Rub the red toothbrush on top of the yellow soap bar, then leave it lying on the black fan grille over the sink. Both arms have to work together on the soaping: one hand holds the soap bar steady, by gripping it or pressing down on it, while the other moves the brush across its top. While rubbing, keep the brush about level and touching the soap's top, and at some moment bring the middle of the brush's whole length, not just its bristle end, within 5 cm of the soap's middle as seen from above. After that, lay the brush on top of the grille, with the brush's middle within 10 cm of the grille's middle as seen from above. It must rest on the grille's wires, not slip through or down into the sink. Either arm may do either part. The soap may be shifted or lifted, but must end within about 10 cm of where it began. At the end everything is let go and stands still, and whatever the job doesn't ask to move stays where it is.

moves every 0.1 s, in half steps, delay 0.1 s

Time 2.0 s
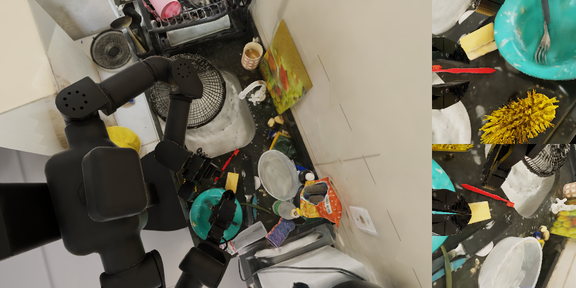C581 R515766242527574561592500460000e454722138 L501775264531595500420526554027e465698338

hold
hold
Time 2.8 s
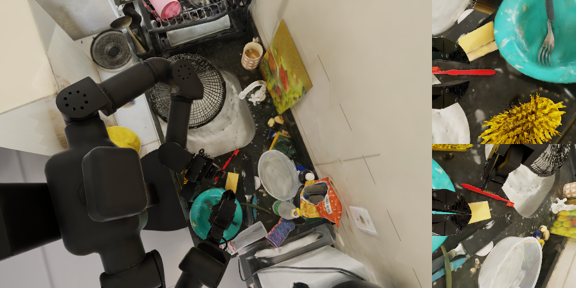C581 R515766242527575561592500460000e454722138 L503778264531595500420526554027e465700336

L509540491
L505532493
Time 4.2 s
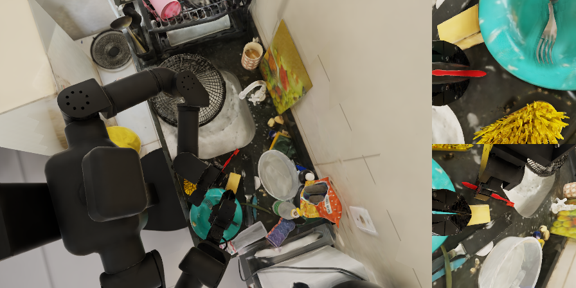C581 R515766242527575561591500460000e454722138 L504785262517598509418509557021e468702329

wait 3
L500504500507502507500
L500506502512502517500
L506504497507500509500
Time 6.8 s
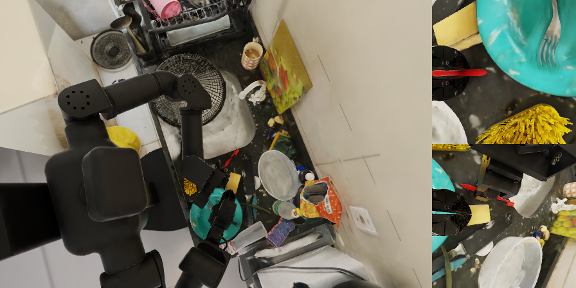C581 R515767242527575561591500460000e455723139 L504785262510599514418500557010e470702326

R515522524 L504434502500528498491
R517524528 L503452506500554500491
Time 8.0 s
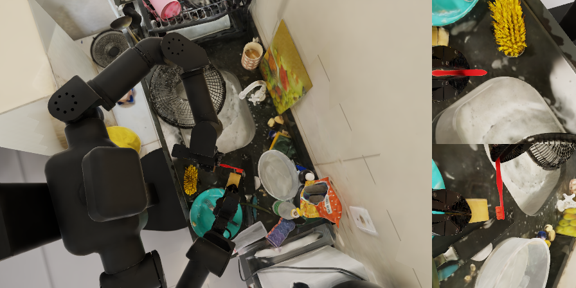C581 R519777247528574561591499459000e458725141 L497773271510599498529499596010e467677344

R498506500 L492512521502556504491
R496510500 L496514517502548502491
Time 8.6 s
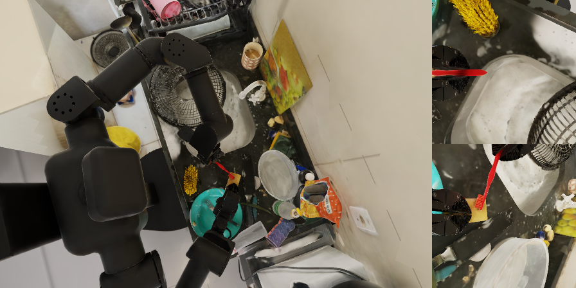C581 R519777248528574562591499460000e458725141 L496775275506600495563500577010e469674342

R495508494 L502498498
R495508494
R496508496
R496508496
R495508494
R495508494 L498504500
R496508496 L498510502
R496508496 L509512493
R495508494 L522510481
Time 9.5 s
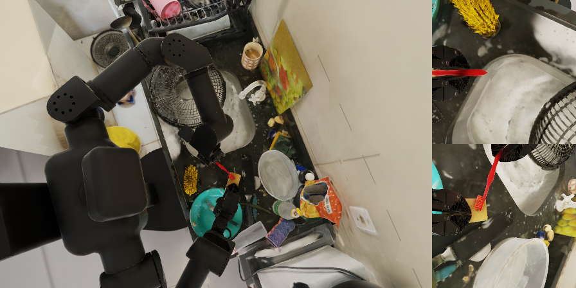C581 R519777248528574562591499460000e458725141 L496776275507600494564500577010e469674341

R495508494 L528508477
R496508496 L528506477
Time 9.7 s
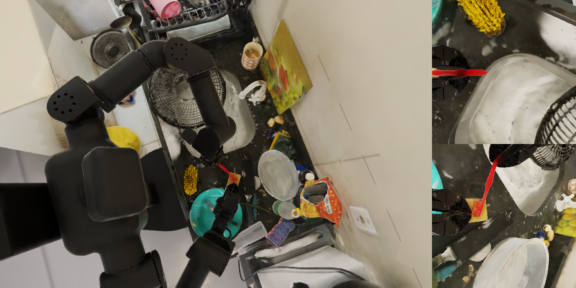C581 R519777248528574562591499460000e458725141 L500777272507600495564500577010e471674338

R496508496 L504506496
R495508494 L480506514
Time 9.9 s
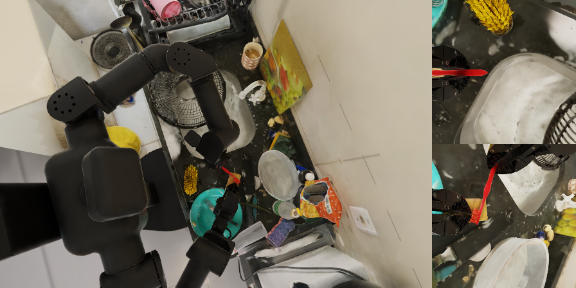C581 R519777248528574562591499460000e458725141 L501777271507600495564500577010e472674337

R495508494 L469508526e476518533
R496508496 L467508528e474518535
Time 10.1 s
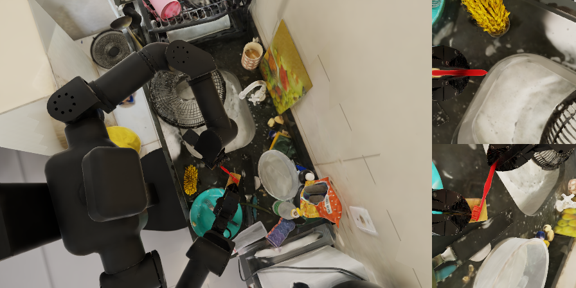C581 R519777248528574562591499460000e458725141 L499777273507600495564500577010e471675339

R496508496 L490508503
R496508496 L518506482
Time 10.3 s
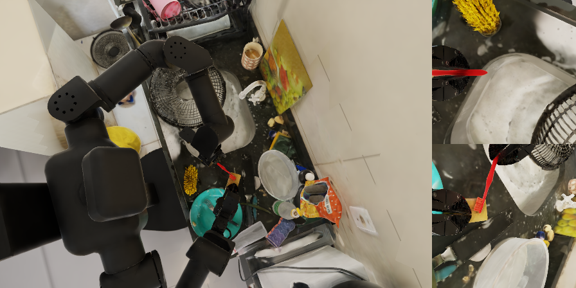C581 R519777248528574562591499460000e458725141 L497778275506600495564500577010e469677341

R496508496 L539506467
R496508496 L546504462
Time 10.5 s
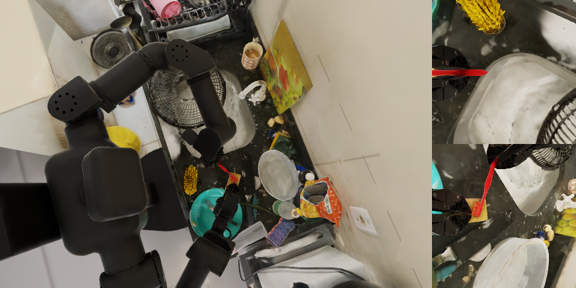C581 R519777248528574562591499460000e458725141 L500778272506600495564500577010e471677338

R496508496 L546504462
R496508496 L544502463502500502491
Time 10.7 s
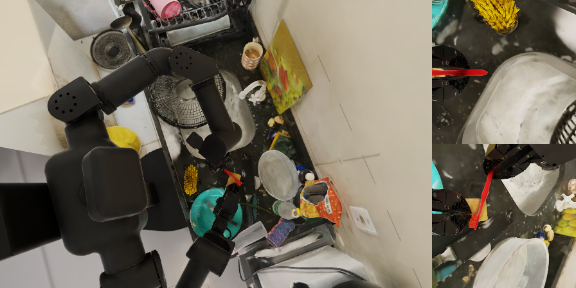C581 R519777248528574562591499460000e458725141 L504779268506600495564500577010e474677333

R496508496 L537502470e521520451
R496508496 L531502474e514522460
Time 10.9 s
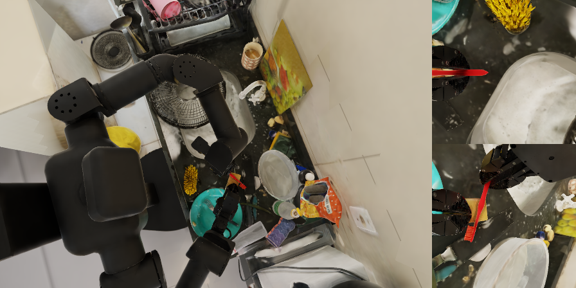C581 R519777248528574562591499460000e458725141 L509779265506600495564500577010e477678328

R496508496 L507504493502498502491
R496508496 L485504510
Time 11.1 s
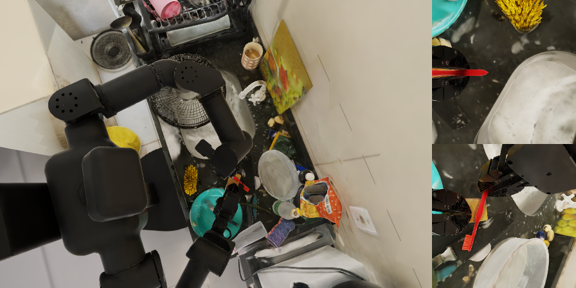C581 R519777248528574562591499460000e458725141 L511779263506600496564500577010e478679325

R496508496 L476504521502500504491
R496508496 L474504523
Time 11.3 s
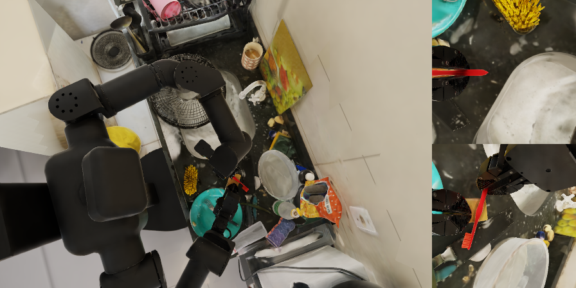C581 R519777248528574562591499460000e458725141 L510779264505600497564499577010e477679326

R496508496 L493504509e496520502
R496508496 L511504493502500504491e504522481
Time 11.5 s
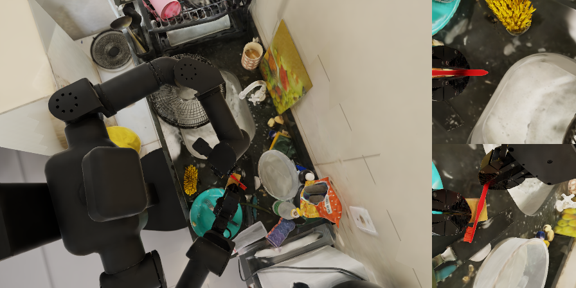C581 R519777248528574562591499460000e458725141 L508779265504600497564500577010e477680327

R496508496 L520504482
R496508496 L520504482
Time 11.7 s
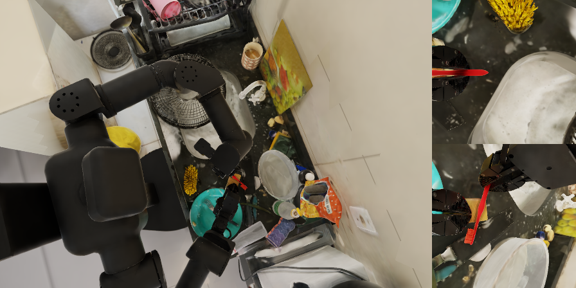C581 R519777248528574562591499460000e458725141 L509779264503600498564500577010e477682325

R496508496 L513504490502498502491
R496508496 L506504495
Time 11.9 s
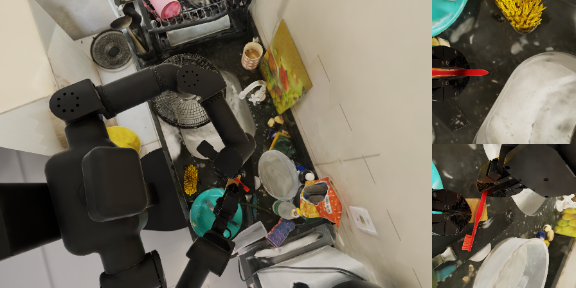C581 R519777248528574562591499460000e458725141 L511779262502600498564500577010e478682322

R496508496 L500504500
R496508496 L498504504e500512496
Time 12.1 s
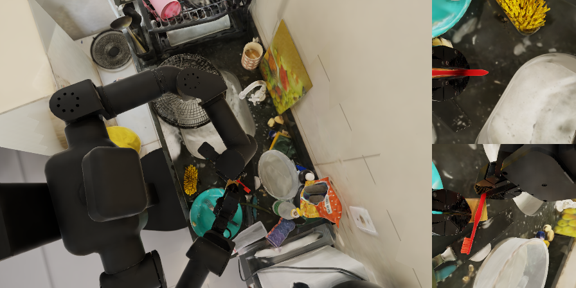C581 R519777248528574562591499460000e458725141 L512779262502600498563500577010e479682321

R496508496 L496504504e498512498
R496508496 L498504502
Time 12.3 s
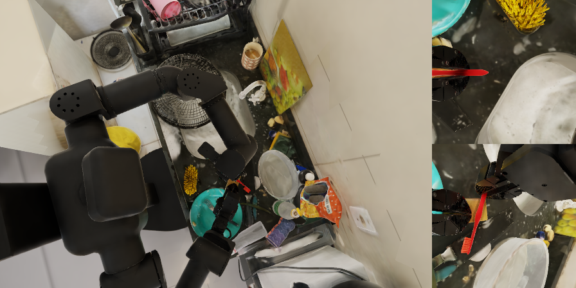C581 R519777248528574562591499460000e458725141 L512779262502600499564500577010e479682321

R496508496 L498504502
R496508496 L498504502
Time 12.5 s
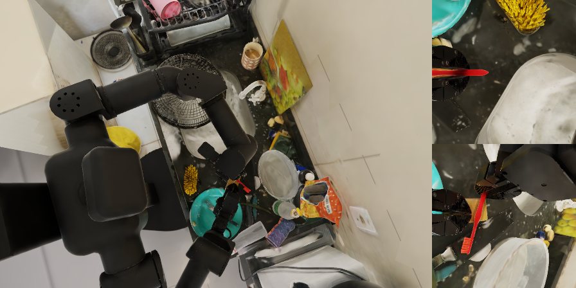C581 R519777248528574562591499460000e458725141 L512779262502600498563500577010e479683321

R496508496 L498504502
R496508496 L498502502
R496508496
R496508496
R496508496 L486474516502498502491
R496508496 L473446529
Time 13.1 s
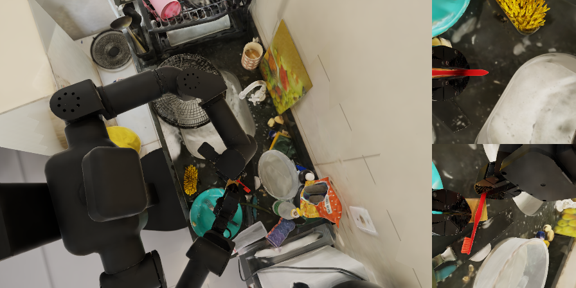C581 R519777248528574562591499460000e458725141 L511779262501600499563500578010e478682322

R495480494 L461434561500474498491
R495452494 L446434587498452498491
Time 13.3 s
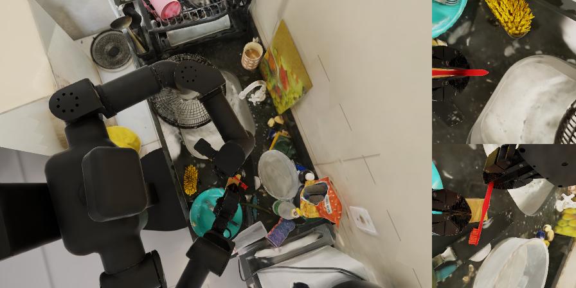C581 R519777247527574561591500460000e458725142 L507773267501600500559500580010e476680328

R502428498500500500525 L432446606500446500491
R504422498502500498525 L430452605500446500491e388496628
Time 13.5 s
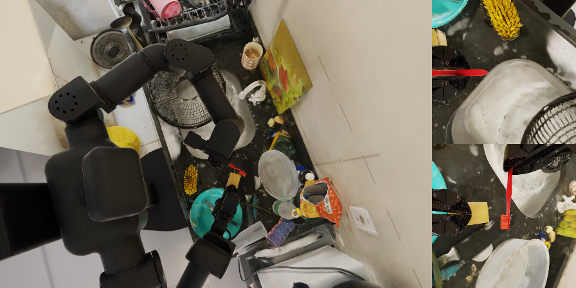C581 R517773246525576560592501460002e459726143 L501767277501600500542500591010e468677342

R505426493504500496540 L424466607498446500491e368508616
R503430492502500496533 L424476607496444500491
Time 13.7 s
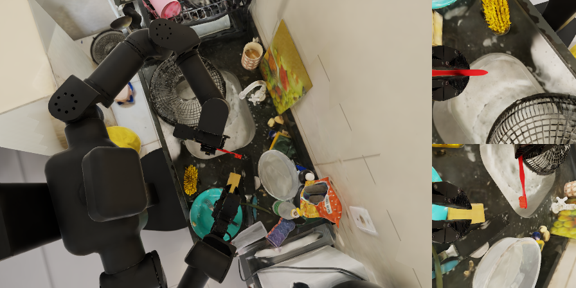C581 R517765246526576560592501460022e460727144 L494763289501600501523499597010e456676355

R504456496502500498522 L422486610498444500491
R507478505504500498510e519486490 L422494612498444500491
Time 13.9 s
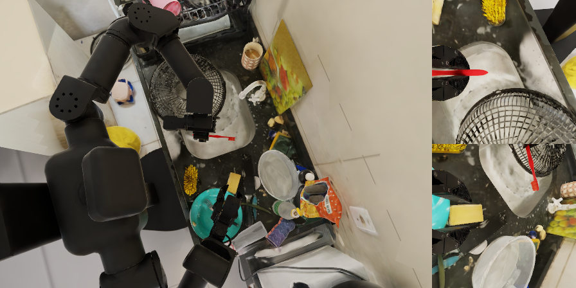C581 R518759245526575560592500460046e461727145 L484761304501600500497500600010e436676366

R500496502e520478480 L420498612498444500491
R507500495 L422498614500442500491
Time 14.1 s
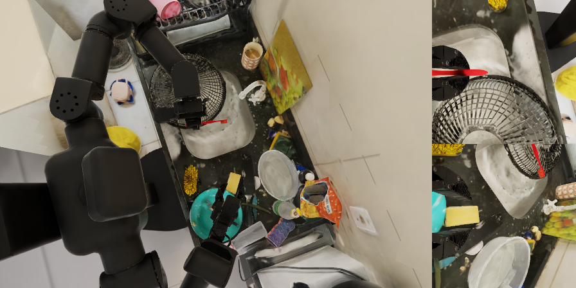C581 R517758245526575561592501460048e462727145 L478761313500600500482500598010e423676370

R504498500 L422496614500442502491
L424498613498444500491
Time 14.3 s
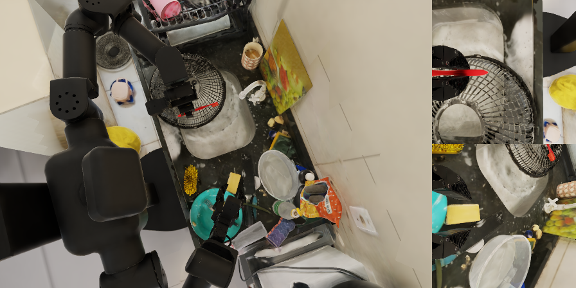C581 R518759245527575561592500460049e463726144 L467761329500600500457500590010e402674372

Re520474478 L426498613498444500491
Re523468471 L427498615500444500491
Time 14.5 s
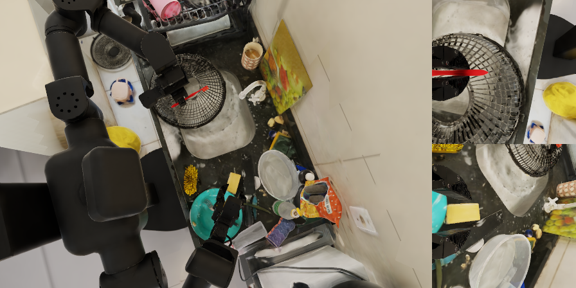C581 R517758245526574561592501460049e464725143 L461761337500600499443501582010e390673370

R507504493 L444506589500458500491
L459514567500470500491e456474481
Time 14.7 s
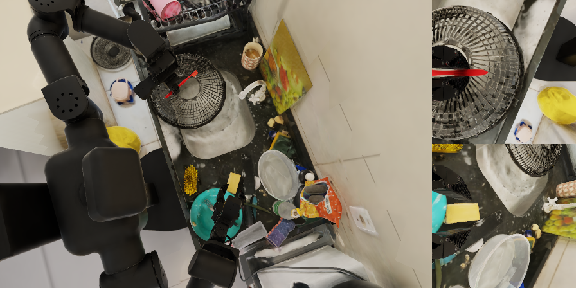C581 R518758245527575561592500460049e465723141 L454761348500600499429500571010e379672367

Re520470478 L473526545500486500491e483476492
Re525462471 L477532541
